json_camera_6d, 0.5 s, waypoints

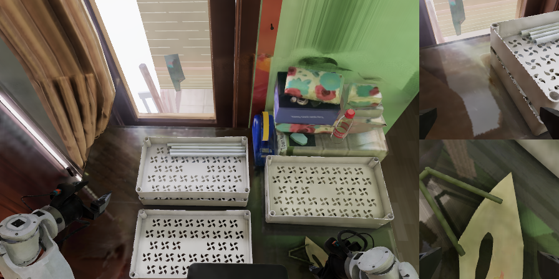R 327 349 924, -24 21 95, 75 -58 32, 74. L -329 147 929, 39 -33 86, 90 33 -28, 80. Camera 1018, -5 -52 -85
{"right": {"position": [0.327, 0.349, 0.924], "rotation": [-0.614, -0.789, 0.022, 0.752, -0.577, 0.317], "gripper": 0.074}, "left": {"position": [-0.329, 0.147, 0.929], "rotation": [0.193, -0.885, -0.425, 0.900, 0.332, -0.283], "gripper": 0.080}}

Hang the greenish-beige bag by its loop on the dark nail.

{"right": {"position": [0.324, 0.350, 0.942], "rotation": [-0.614, -0.789, 0.019, 0.753, -0.578, 0.315], "gripper": 0.074}, "left": {"position": [-0.329, 0.147, 0.929], "rotation": [0.193, -0.885, -0.425, 0.900, 0.332, -0.283], "gripper": 0.080}}
